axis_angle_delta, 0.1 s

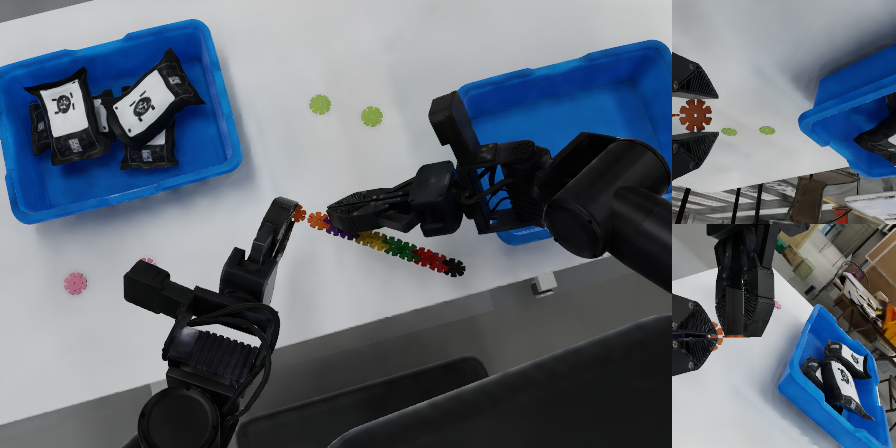R 357 -11 114, 19 86 -47, 68 -46 -57, 2. L 377 58 103, 68 -46 -57, 48 -32 82, 31. Camera 149 49 1008, 21 -6 -97, -26 -97 0

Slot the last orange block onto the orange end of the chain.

right position: 0.0 0.0 0.0; gripper: 0.0
left position: -0.3 -0.5 0.0; rotation: -0.69 0.72 -0.01 0.2; gripper: 1.6
